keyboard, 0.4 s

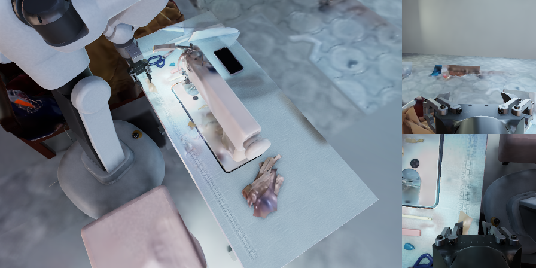R -242 882 705, 12 99 -1, -82 9 -56, 39. L -305 743 1177, 72 29 63, 66 1 -75, 102. Camera 945, -1 89 46, 100 1 0

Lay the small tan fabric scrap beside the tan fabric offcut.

R> d58 s82 k4 q9 j1
